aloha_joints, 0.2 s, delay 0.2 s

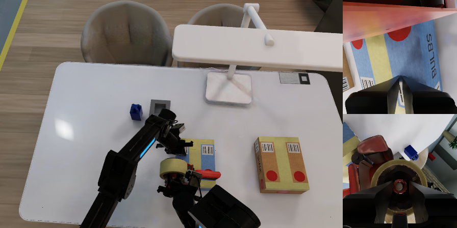R joints 43 123 27 68 19 53, 328 -17 173, 82 33 -47, 4 78 63, 23. L joints -24 172 144 -54 36 -12, 455 -60 76, -16 -56 -81, 20 79 -58, 0. Camera 67 -26 1104, 49 2 -87, 3 -100 -1
[-0.415, 3.001, 2.513, -0.944, 0.620, -0.201, 0.00, 0.753, 2.152, 0.470, 1.188, 0.340, 0.928, 0.28]

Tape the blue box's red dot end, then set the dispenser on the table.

[-0.415, 3.005, 2.513, -0.944, 0.616, -0.202, 0.00, 0.577, 2.133, 0.327, 1.318, 0.189, 0.845, 0.00]
